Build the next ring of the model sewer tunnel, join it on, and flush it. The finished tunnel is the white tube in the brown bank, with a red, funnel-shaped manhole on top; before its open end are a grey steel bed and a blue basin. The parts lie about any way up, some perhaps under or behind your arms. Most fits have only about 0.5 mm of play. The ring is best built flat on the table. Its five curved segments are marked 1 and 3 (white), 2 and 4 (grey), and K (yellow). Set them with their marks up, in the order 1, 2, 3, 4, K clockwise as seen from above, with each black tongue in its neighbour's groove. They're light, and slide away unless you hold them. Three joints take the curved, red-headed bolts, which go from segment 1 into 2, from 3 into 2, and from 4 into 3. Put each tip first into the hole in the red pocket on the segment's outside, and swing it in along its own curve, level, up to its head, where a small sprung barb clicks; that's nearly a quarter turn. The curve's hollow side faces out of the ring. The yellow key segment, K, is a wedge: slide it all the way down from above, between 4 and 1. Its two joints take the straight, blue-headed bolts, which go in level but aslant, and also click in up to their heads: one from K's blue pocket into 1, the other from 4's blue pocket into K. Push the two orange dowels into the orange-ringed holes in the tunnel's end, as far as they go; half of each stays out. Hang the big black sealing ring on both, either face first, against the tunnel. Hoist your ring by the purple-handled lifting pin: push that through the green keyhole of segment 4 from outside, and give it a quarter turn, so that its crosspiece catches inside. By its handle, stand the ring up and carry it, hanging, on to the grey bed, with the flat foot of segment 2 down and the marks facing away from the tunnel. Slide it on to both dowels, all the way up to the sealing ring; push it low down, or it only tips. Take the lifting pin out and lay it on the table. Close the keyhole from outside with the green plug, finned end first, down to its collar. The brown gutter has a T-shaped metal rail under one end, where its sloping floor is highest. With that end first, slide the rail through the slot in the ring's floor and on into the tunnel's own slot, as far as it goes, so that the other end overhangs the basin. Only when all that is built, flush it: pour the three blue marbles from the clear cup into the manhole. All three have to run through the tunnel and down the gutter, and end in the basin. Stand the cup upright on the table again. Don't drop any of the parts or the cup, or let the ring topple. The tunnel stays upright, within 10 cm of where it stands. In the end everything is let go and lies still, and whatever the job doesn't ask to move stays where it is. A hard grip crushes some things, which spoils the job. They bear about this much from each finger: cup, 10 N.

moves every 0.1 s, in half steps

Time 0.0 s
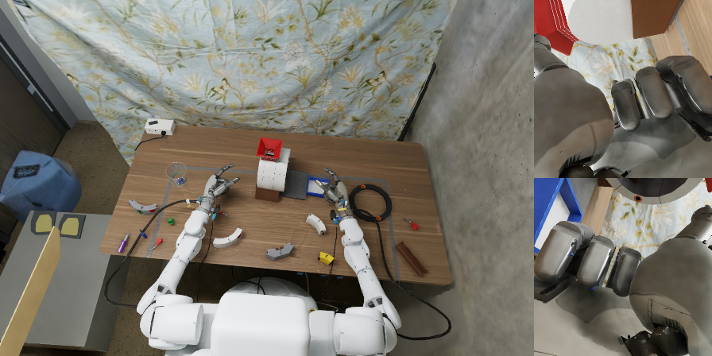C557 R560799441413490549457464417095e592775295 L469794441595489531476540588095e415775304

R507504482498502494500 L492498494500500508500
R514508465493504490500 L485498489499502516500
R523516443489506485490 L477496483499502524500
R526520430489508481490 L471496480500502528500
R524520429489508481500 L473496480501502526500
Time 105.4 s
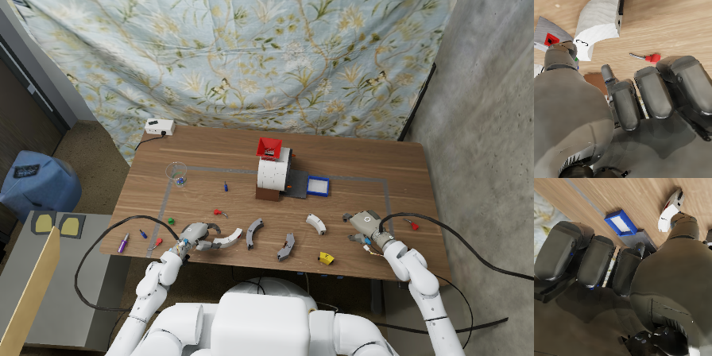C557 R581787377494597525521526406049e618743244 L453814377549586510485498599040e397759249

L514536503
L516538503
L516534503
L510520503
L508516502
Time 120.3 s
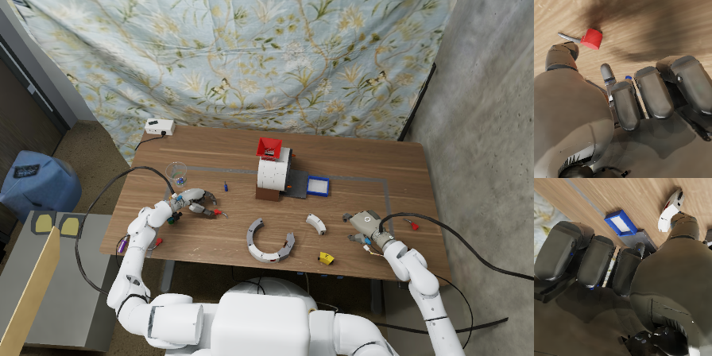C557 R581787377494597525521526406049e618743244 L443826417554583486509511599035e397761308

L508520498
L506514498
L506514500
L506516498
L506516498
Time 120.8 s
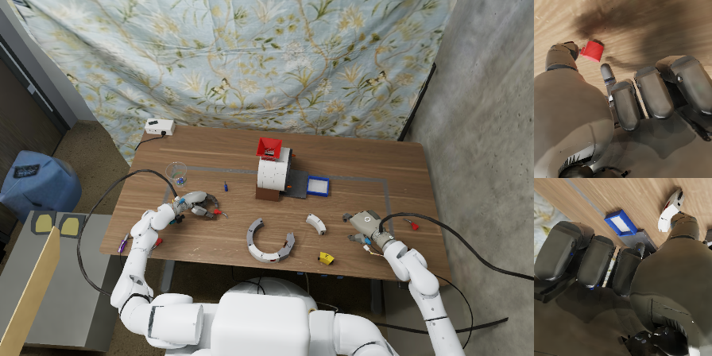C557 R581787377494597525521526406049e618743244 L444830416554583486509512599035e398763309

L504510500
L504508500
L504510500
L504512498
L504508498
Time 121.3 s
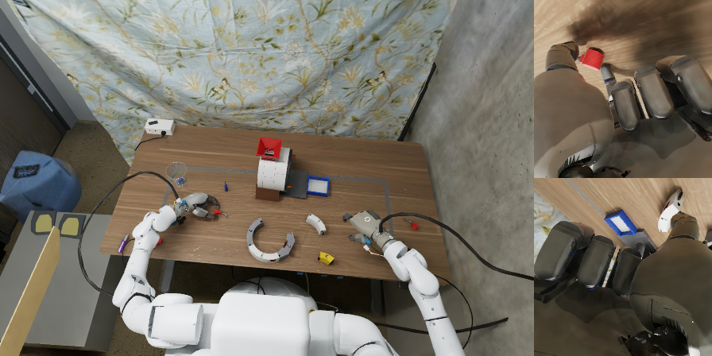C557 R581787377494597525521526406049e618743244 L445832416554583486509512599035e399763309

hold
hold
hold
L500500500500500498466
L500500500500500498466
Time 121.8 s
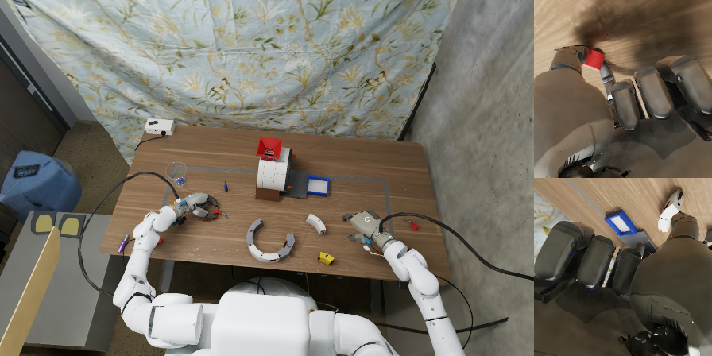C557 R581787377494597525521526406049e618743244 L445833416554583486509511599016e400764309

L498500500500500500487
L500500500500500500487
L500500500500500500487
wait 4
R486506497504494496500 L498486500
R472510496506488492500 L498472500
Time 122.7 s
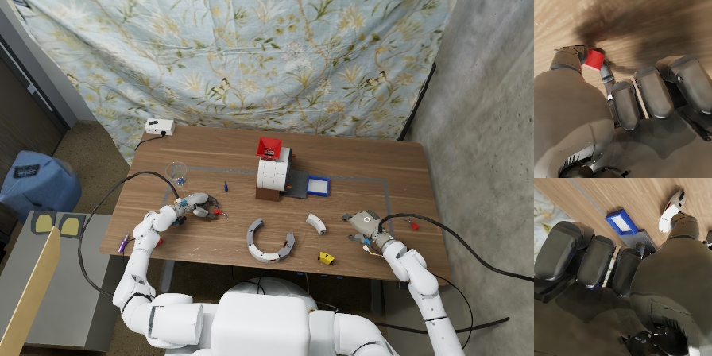C557 R580787377496596527523527406049e618743244 L446831416554583485509512599016e399764308

R443518489507478490494 L503466490502492498490
R429522488509472485494 L507466478506484498490
R443518489507478490500 L508484469504488498490
R443516489507478490496 L513496453504480498490
R437520490509474487500 L517496447506470498490
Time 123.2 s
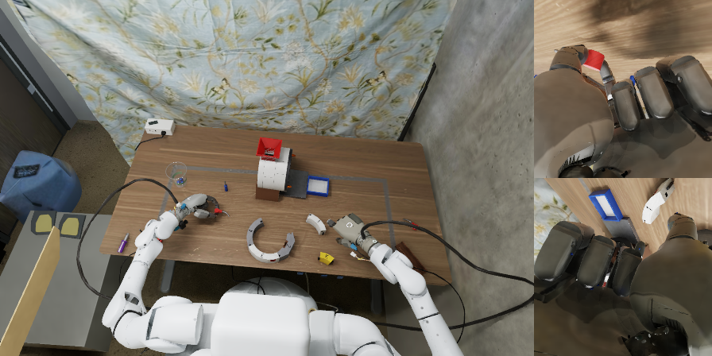C557 R567792375501594534543530415042e620742246 L447825412557582498494507600016e395765293

R445514491508478492500 L517500445504478498490
R445516491507478490496 L521504441504478496490
R435518492511474485500 L519498445506470496490
R443514491507478490500 L521498451504478494490
R443514491508478492500 L521502447504476494490
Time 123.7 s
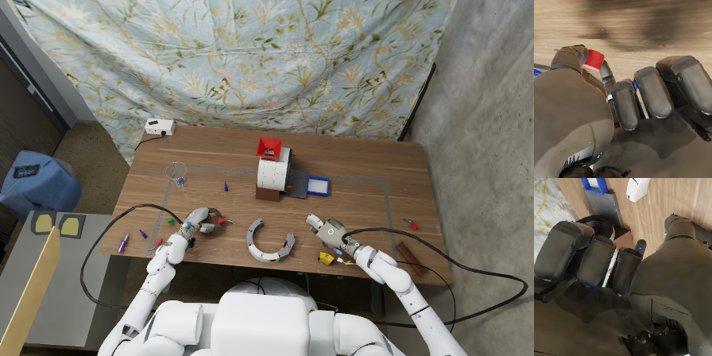C557 R554796373503591541562530427036e622741252 L452825401558580514473502596016e398767270

R437518492511474487500 L517496449508468496490
R447514491507480490500 L521498451504478496490
R445514491507478490492 L525502447502478494490
R436516494511474485492 L521496447508468496490
R445512491507480490500e502510534 L525498450504476494490
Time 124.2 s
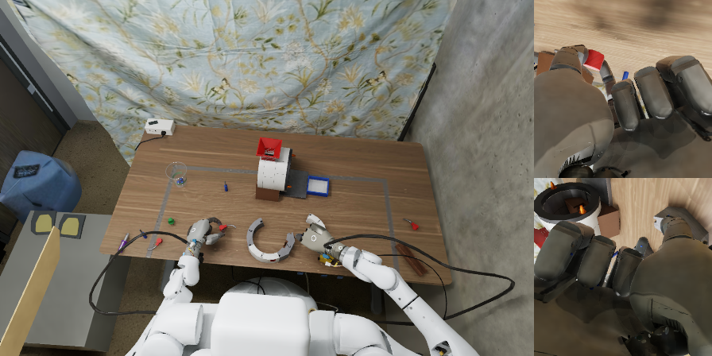C557 R541801371504587549578528443027e624740261 L456823391554577534451497587016e408769253

R443512491507478490496e500516536 L529504446502478492490e539498444
R438516494511474487500 L521496449508470496490e553498439
R448510493508478492500 L525500452504478494490
R445512491507478490500 L529504448502478492490
R438516494511474485500e487538545 L521496449506468496490
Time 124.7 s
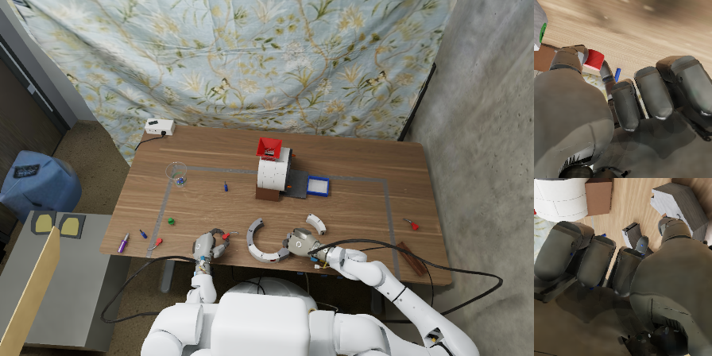C557 R528805369504583555589522461022e624744270 L459821381547573550432493573016e419769240

R445512491507478490500e484538533 L525502454504476494490
R442506495510480491492 L530512460502482492490
R436512498513474487492 L520512465504482496490
R444508493508478492500 L520514471500486496490
R442506495508480492500 L517524481498494498490
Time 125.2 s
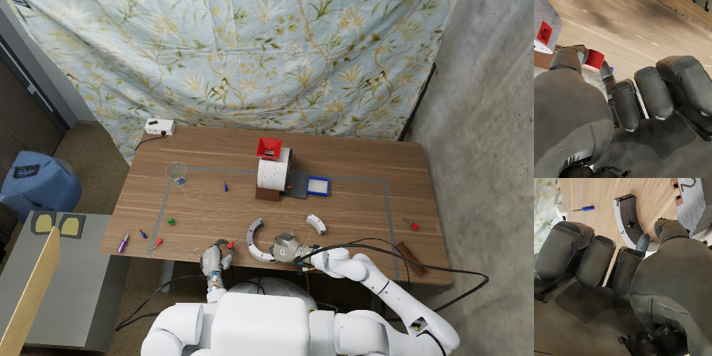C557 R515809367501579562597515480013e619754279 L465823372541570558422494562016e431768234

R436514496511476487500 L516530491
R444510493508478492500 L512526495
R444510495508478492494 L506512500
R440516497511476487494
R446510493508480492500
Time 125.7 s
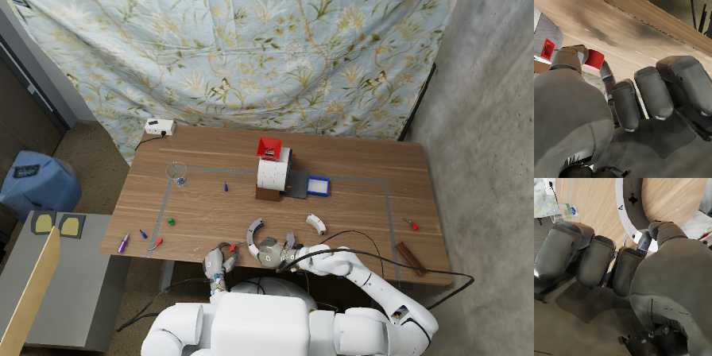C557 R502813365497574568600505500003e611762289 L466827371541570558422494562016e432769234

R452510493506482494500
R460518496508484492496
R464518494506486494500
R476520495502492498500
R490522499
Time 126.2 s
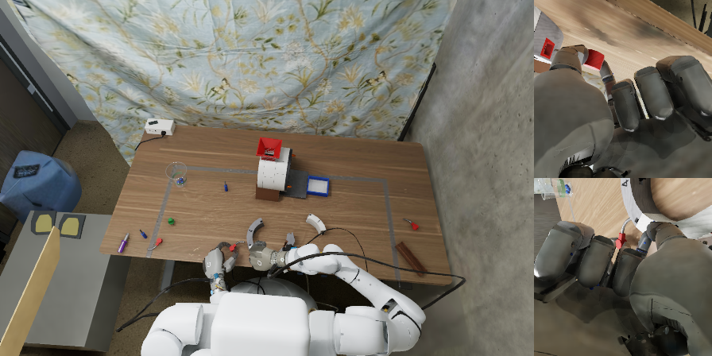C557 R495817364493571570600500510000e606766294 L466827371541570558422494562016e432769234

R496524498
R496516498
R498514496
R498514494
R500516494
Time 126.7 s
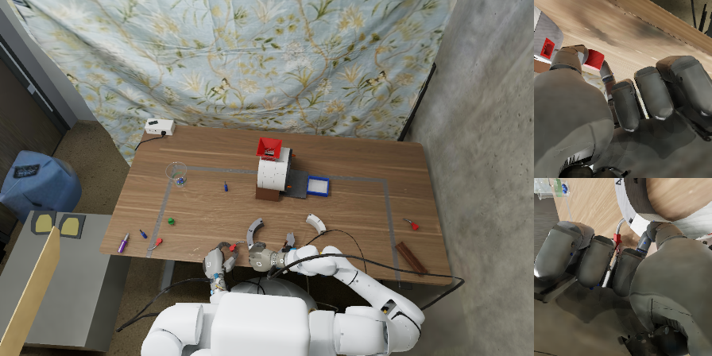C557 R495821364493571570600500510000e606766294 L466827371541570558422494562016e432769234

R504516492
R506516492
R506512494
R502506494
R502506496
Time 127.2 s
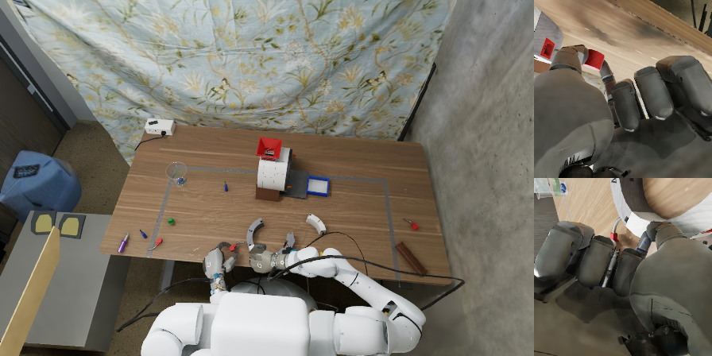C557 R495823364492571570600501510000e606766292 L466827371541570558422494562016e432769234

R502506496
R502506496
R502506496
R502506496
R502506496
R502506496
R502504496
R502504498
R504504498
R504504498
R502504498
R502504498
R502504498
R502504498
R504506496
R504508496
R504508496
R504508496
R504508496
R504508496
R504508496
R504508496
R506508496
R506508496
R504508496
R504508496
R504508496
R504508496
R504508496
R504508496 L502498500
R504508496 L504498500500500496490
R504508496 L506498500
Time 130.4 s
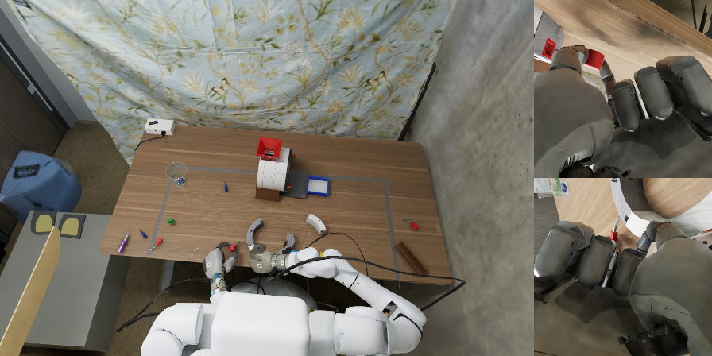C557 R495823363492570571599501510000e606766292 L467827371542570558421495562016e432769234

R504508496 L506498500
R504508496 L506498498
R504508496 L508498498
R504508496 L506498498
R504508496 L504500498
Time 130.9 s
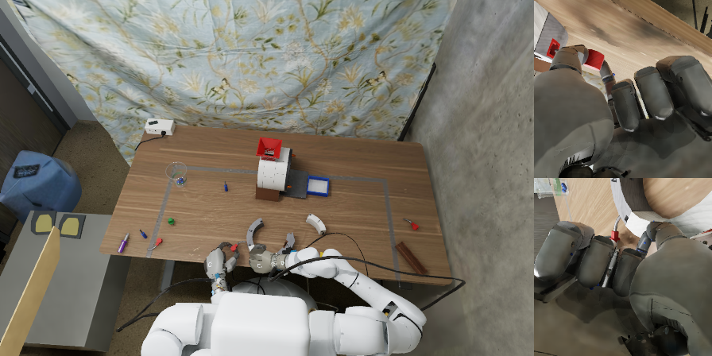C557 R495823363492570571599501510000e606766292 L468827371542569558421496562016e433769234

R504508496
R504508496
R504508496
R504508496
R504508496
R504508496
R504508496
R504508496
R504508496
R504508496
R504508496
R504508496
R504508496 L500500500
R504508496 L502502502500502500490
R504508496 L504502502
R504508496 L506502500
R504508496 L508500500
R504508496 L508498500
R504508496 L508498500
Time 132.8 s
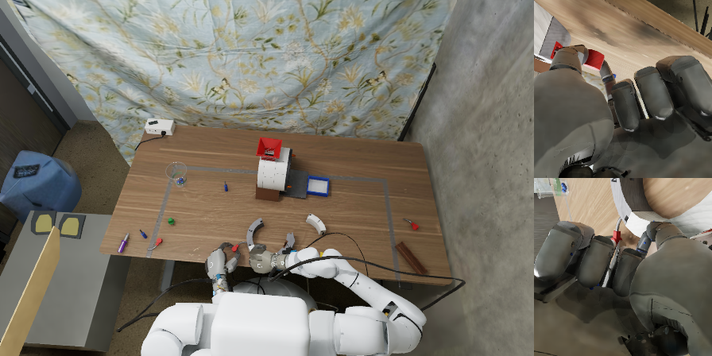C557 R495823363492570571599501510000e606766292 L469827371542570558422495562016e433769234

R504508496 L508498500
R504508496 L506498502
R504508496 L506498502
R504508496 L506500502
R504508496 L504500500
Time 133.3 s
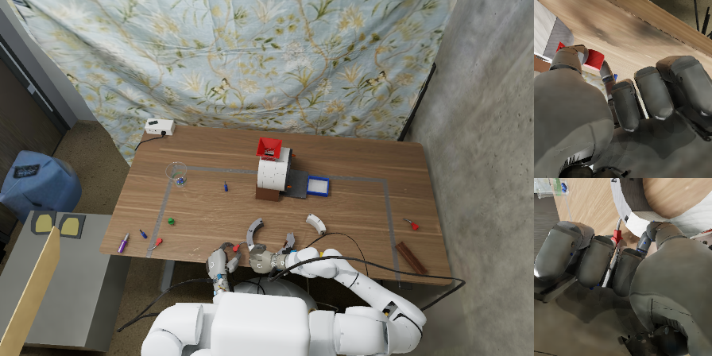C557 R495823363492570571599501510000e606766292 L470827371543569558422496562016e433769234

R504508496
R504508496
R504508496
R504508496
R504508496
R504508496
R504508496
R504508496
R504508496 L500500502500508498490
R504508496 L502498504500518498490
R504508496 L500496506502522502490
R504508496 L496498506502520502490
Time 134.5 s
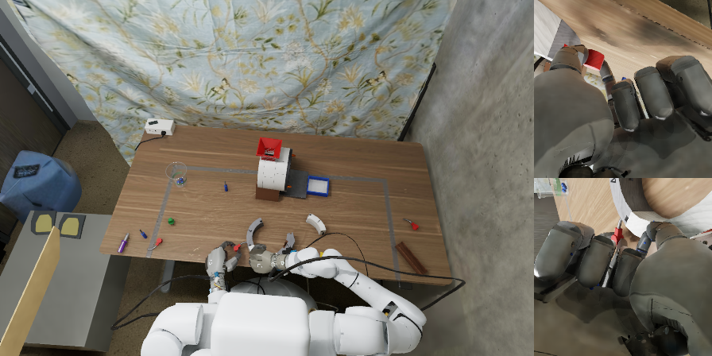C557 R495823363492570571599501510000e606766292 L471827371550569553429497571016e427769236

R504508496 L498498508500522502490
R506508498 L500498508500522502490
R506508498 L500498508502522502490
R504508498 L500498508502522502490
R504508498 L502498508500522502490
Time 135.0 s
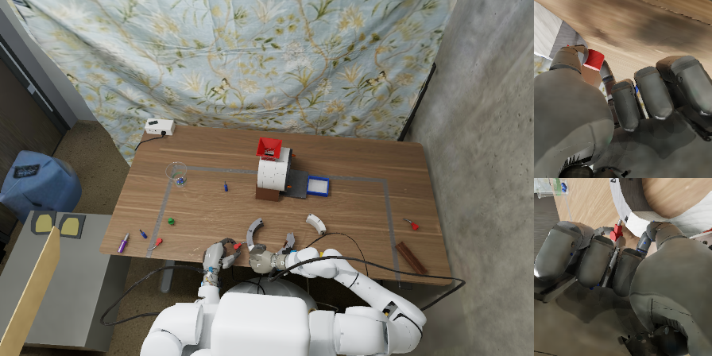C557 R495823363492570571599501510000e606766292 L471827373558569543444496582016e416767240

R506508498 L502498508500522500490
R506508498 L502498508502522500490
R504508498 L502498508502522502490
R504508498 L502498504500514502490
R506508498
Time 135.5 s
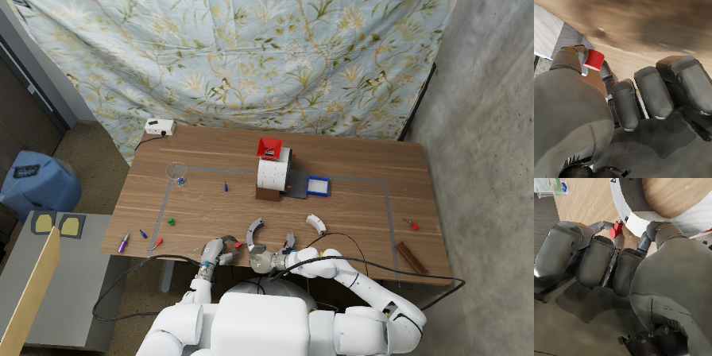C557 R495823363492570571599501510000e606766292 L471827374564569534456496590016e409766245

R506508498
R504508498
R504508498
R506508498
R506508498
R504508498
R504508498
R506508498
R506508498
R504508498
R504508498
R506508498 L502500502500508500490
R506508498 L504500504500516498490
R504508498 L506500504500522500490
R504508498 L506500506500522500490
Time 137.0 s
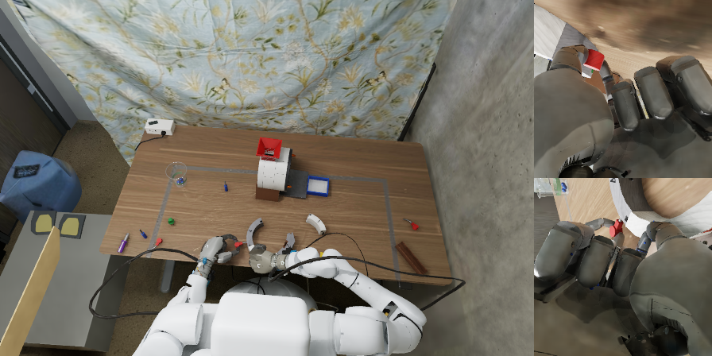C557 R495823363492570571599501510000e606766292 L472827375567569527466497594016e404766250

R506508498 L506498506500522500490
R506508498 L506498506502522500490
R506508498 L508498506502524500490
R506508498 L508500504500524500490
R506508498 L508500504500524502490
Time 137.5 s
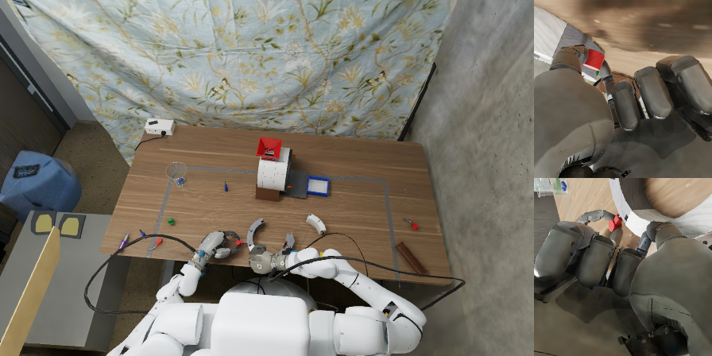C557 R495823363492571570599502510000e606766292 L472826377571569514484496599016e398765259

R506508500 L510500501500522500490
R506508502 L510502501500522500490
R508506502 L512502499500524500490
R508506502 L512502497500516500490
R508508502 L512504493500508500490
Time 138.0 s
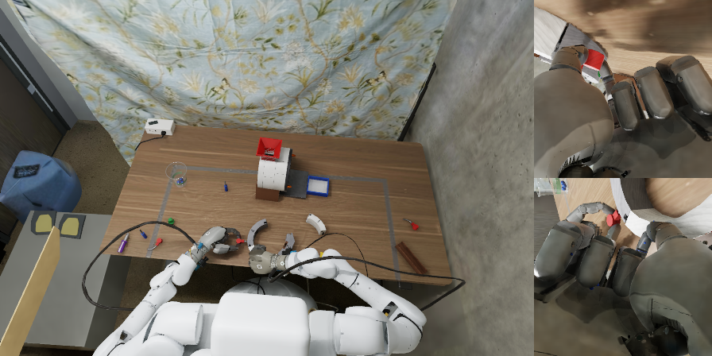C557 R494823363492571570599502510000e606766292 L474826378572569504499496600016e395764268

R508508502 L510504491
R506508502 L504502498
R506508502 L502502496
R506508502 L502502496
R506508502 L502502498
R506508502 L502502498
R506508502 L502502498
R506508502
R506508502
R506508502
R506508502
R506508502
R506508502 L500500500
R506508502 L500500500500500500514
R506508502 L500500500500500500507
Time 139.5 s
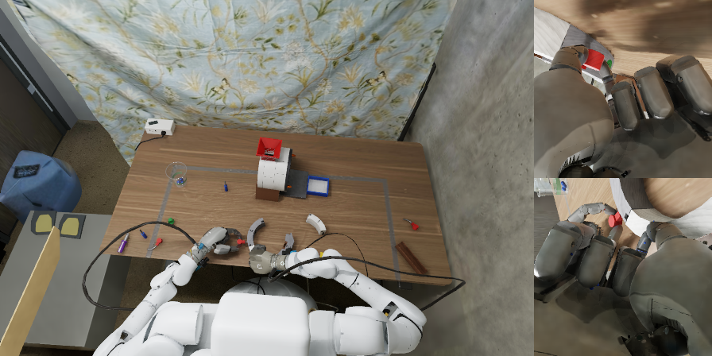C557 R495823363492571570599501510000e606766292 L474826378573569503500496600018e395765268

R506508502
R506508500
R506508500 L492498506
R506508500 L494498506
R506508500 L494490506500498500511
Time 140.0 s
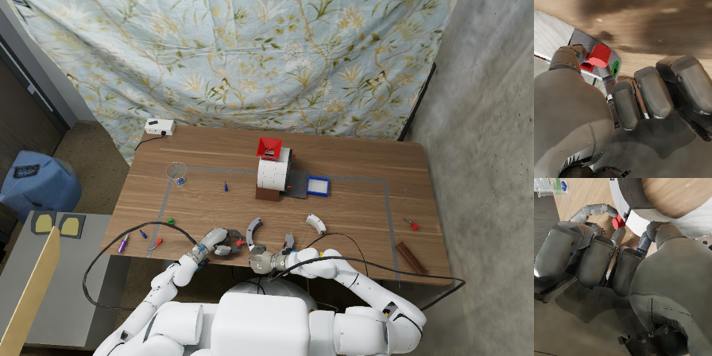C557 R495823363492571570599501510000e606766292 L475826377573569502500496600021e395764268

R506508500 L496480504500498500511
R506508500 L498468502504504504510
R506508500 L498464502506508506505
R506508500 L496474504513514513506
R506508500 L498486504517522519505
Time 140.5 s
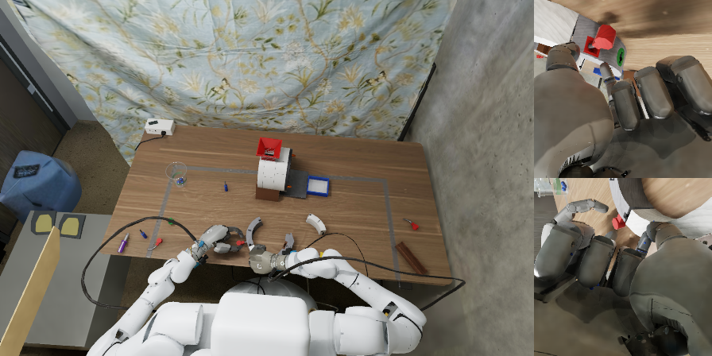C557 R495823363492571570599501510000e606766292 L475821377568573501508491599033e392762270

R506508500 L500490508519526521506
R506508500 L501492512521526521500
R506508500 L503494510521526521506
R506508500 L503494510521526519505
R506508500 L501492510521526519506
